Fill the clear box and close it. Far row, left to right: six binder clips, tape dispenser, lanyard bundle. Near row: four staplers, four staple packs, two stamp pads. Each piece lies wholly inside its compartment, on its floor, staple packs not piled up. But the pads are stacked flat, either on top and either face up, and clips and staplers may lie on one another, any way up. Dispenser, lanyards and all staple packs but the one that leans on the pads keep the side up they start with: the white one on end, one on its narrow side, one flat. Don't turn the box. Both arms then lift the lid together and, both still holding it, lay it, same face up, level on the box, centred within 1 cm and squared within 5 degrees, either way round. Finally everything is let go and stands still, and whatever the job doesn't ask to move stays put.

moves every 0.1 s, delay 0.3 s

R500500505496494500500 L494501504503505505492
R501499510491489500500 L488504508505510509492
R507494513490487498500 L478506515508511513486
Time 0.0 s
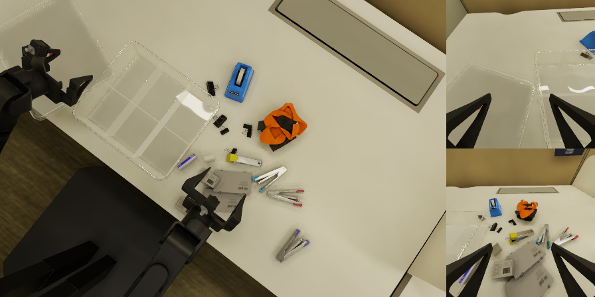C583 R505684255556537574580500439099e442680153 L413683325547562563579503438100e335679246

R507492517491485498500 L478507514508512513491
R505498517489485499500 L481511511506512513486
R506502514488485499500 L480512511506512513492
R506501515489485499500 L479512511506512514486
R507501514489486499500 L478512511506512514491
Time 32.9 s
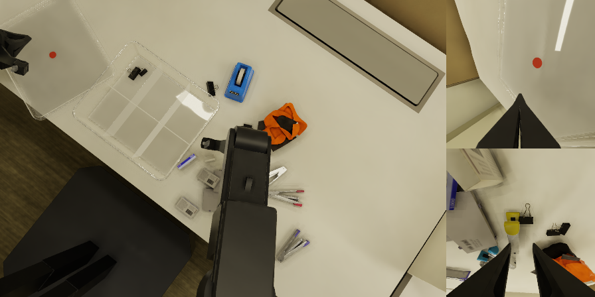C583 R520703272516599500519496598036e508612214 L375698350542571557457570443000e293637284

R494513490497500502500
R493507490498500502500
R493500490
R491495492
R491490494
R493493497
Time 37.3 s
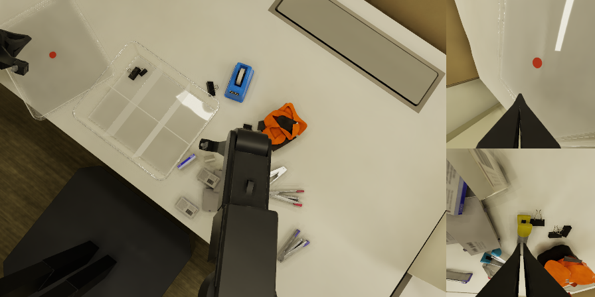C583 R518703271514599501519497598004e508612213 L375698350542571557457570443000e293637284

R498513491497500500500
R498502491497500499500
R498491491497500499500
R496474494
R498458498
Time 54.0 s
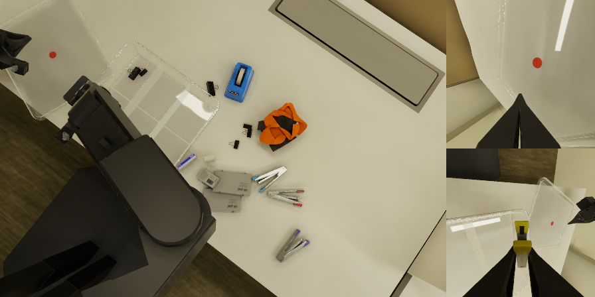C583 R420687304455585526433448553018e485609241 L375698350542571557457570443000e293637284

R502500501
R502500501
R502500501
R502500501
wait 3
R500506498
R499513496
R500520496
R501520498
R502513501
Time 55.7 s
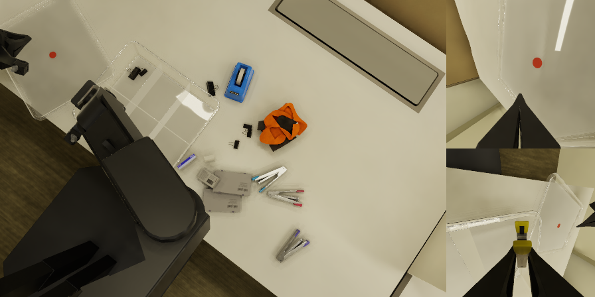C583 R421696304455586526433449553018e483614241 L375698350542571557457570443000e293637284

R498508500
R497506499
R497503499
R497501500
R498500500
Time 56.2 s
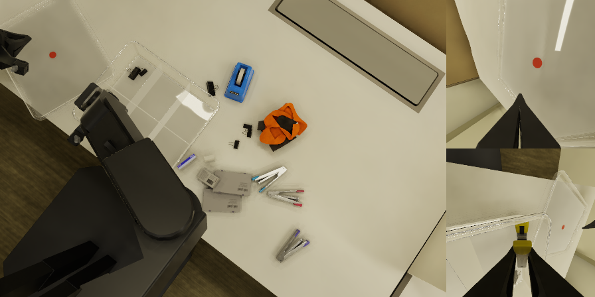C583 R421700304455586526433449554018e482616241 L375698350542571557457570443000e293637284

R498500500
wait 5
R500500500500501500514
R500500500500501500509
R499499500500500501507
R499499500
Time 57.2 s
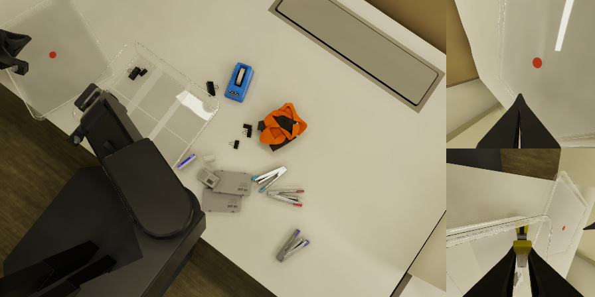C583 R420700304455586526433449553019e481617241 L375698350542571557457570443000e293637284

hold
hold
R500493499
R500486499
R508479498499503499500
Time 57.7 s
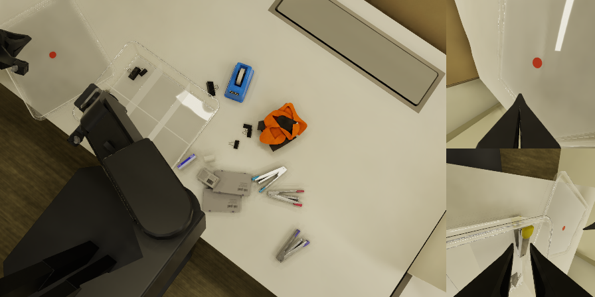C583 R420700304455585526433449553027e482617241 L375698350542571557457570443000e293637284

R517473497498506499500
R530467500499508498500
R534467500499509498500
R531471497498509498500
R530474495498510498500
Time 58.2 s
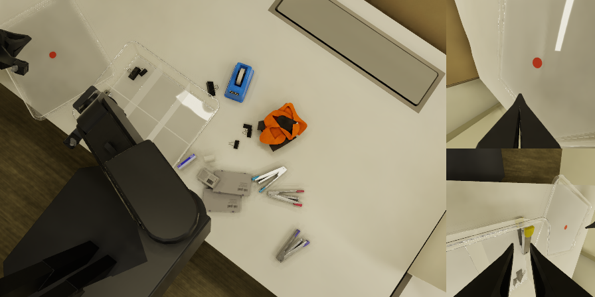C583 R423697301458588524435453560027e485615240 L375698350542571557457570443000e293637284

R532478495498510498500
R535482495497510498500
R538486496497511498505
R537488496498512497505
R538490495497512497505
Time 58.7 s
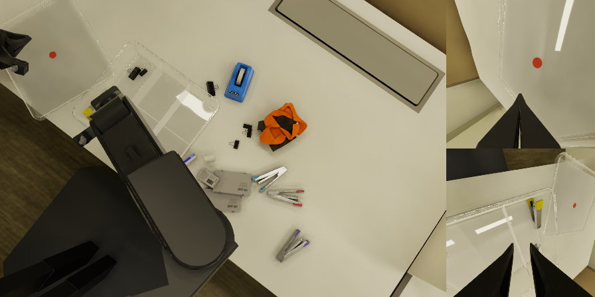C583 R441689296468592523447462576027e495610232 L375698350542571557457570443000e293637284

R537490495497512498500
R538491496497513497505
R541492497496513497500
R543494496496514497500
R544494496496514497500e511500484
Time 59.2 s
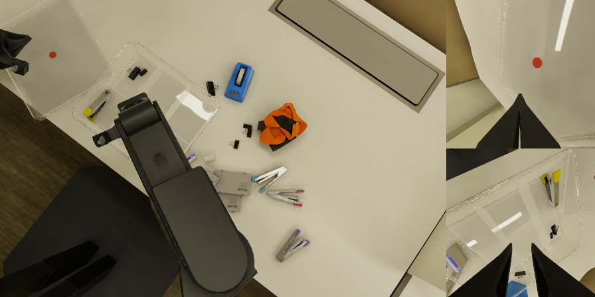C583 R455688292476595521460470587033e501609226 L375698350542571557457570443000e293637284

R544493496496514497505e511499485
R542495496497515497505
R539499491495514498505
R540499491495514499500
R541499491495514498505
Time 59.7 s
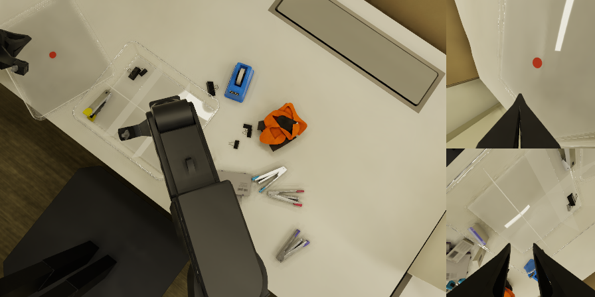C583 R474686288487598517479481596039e505608220 L375698350542571557457570443000e293637284

R542498491495514497500
R542497492496515497500
R542495492496515497500e505485496
R543495491496514498505e504482498
R549494490495513494505
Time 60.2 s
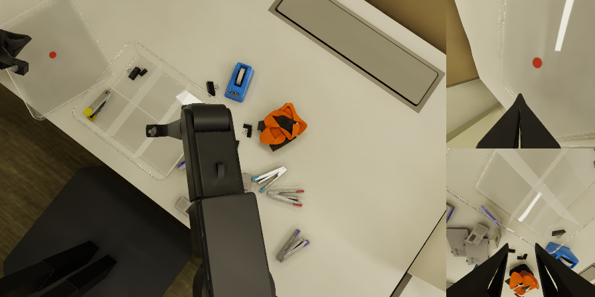C583 R489687284493599510497490599044e507607217 L375698350542571557457570443000e293637284

R547496493496514495505
R542503493496513496500
R530513496497509497500
R516517500499505498500
R505517502
